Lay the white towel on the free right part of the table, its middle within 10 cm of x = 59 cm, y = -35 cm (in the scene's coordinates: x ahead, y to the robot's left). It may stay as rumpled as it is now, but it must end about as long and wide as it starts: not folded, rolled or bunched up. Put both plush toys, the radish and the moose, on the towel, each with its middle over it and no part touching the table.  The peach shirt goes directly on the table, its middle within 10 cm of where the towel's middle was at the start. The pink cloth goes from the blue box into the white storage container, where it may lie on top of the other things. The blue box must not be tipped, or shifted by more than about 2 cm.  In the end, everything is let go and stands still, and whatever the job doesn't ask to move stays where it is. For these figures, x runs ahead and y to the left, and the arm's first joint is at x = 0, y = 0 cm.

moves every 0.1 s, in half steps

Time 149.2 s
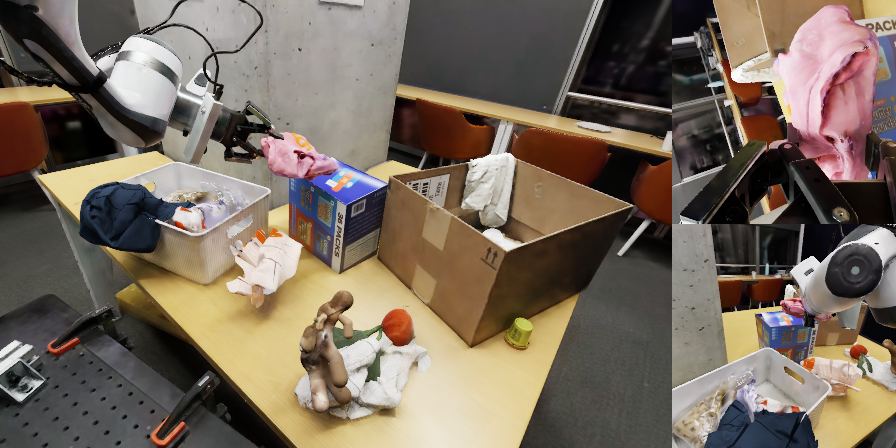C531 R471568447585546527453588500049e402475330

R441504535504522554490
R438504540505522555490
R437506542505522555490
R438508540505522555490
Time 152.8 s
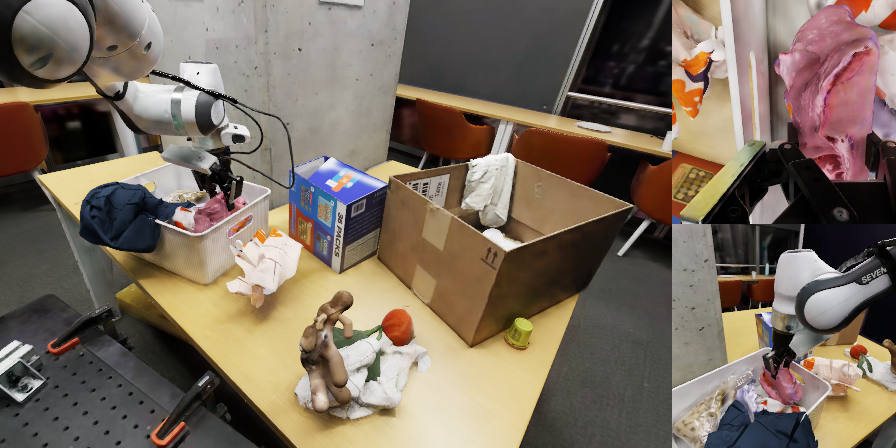C531 R433615455503600507409499542049e418501342

R517514528506506497490
R516514527504506496490
R514514522504504496490
R509512517
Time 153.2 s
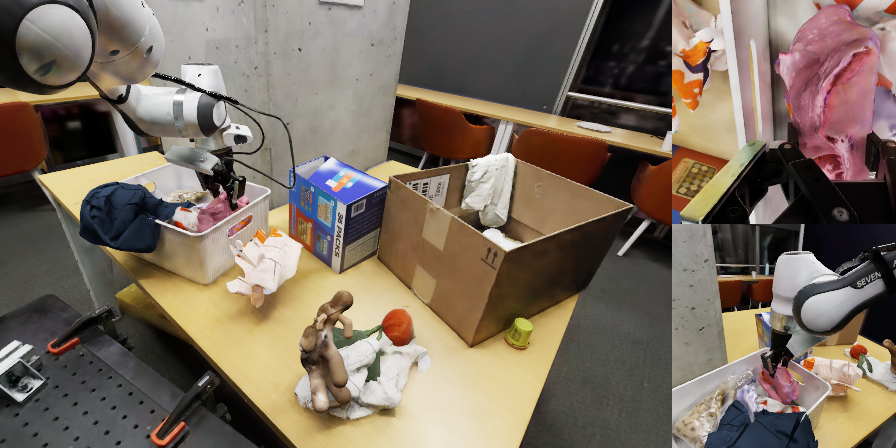C531 R435615458505600509410500544049e418503343

R504508510
R501508504
R501506499
R500506497
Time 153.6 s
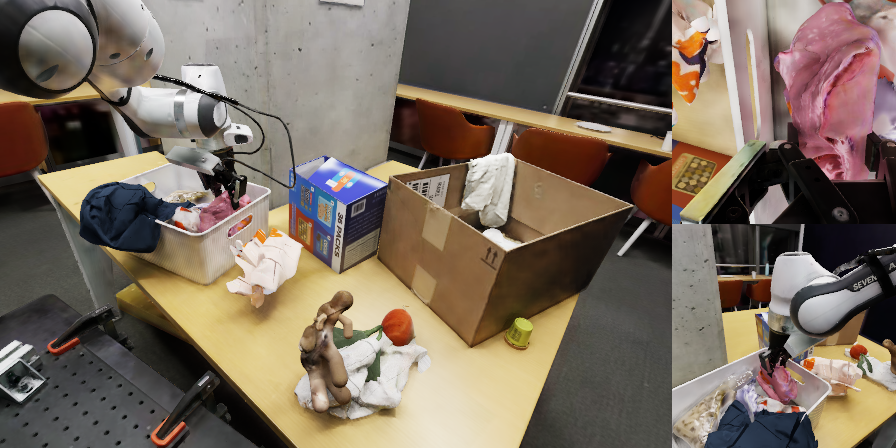C531 R436616459505599510410501544049e417504344

R499506496
R497506494
R497506494
R497506492
R497506492
R497506492
R497506492499500501533
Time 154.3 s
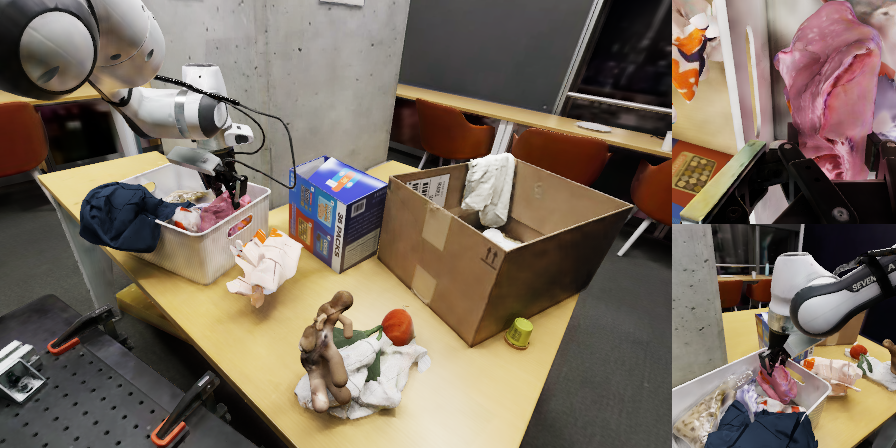C531 R436616460505599510410500545049e417504344

R496504490499500501533
R496506490499500501533
R497502492499500501525
R496468493499500501517
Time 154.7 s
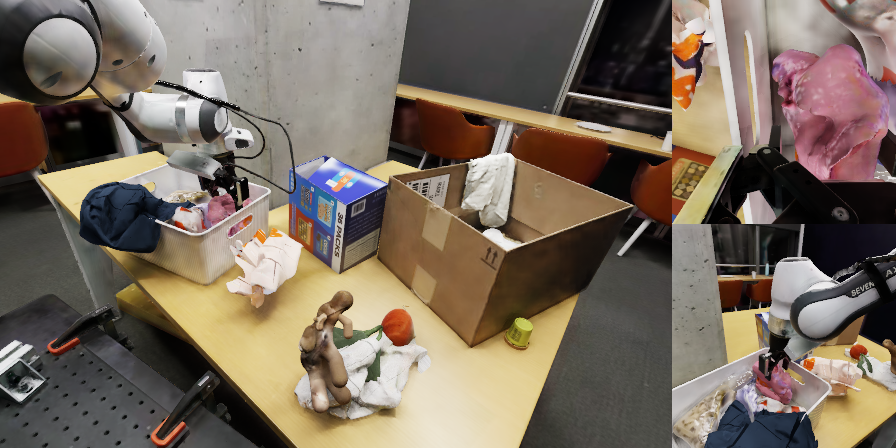C531 R436618459505599510411500545077e417505344

R494436492500500500508
R493390487
R487356479
R481332468
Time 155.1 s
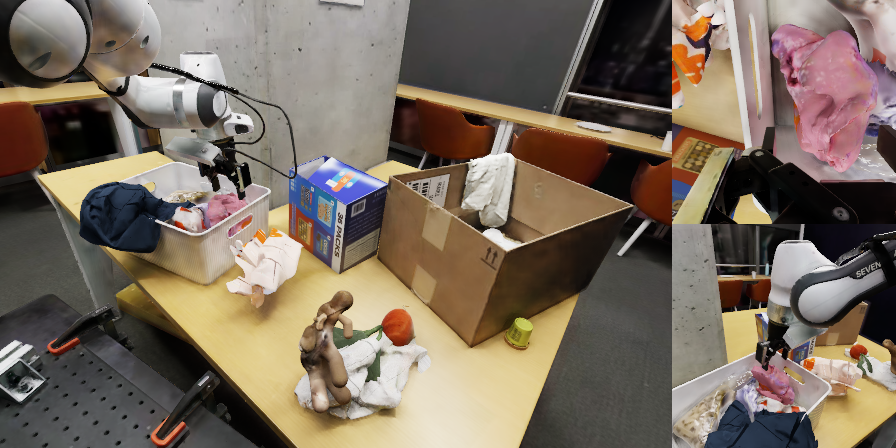C531 R437607462507599513411500545081e416500342

R475324457493500504500
R477344452493498504500
R479370449493498504500
R484420454493496504500
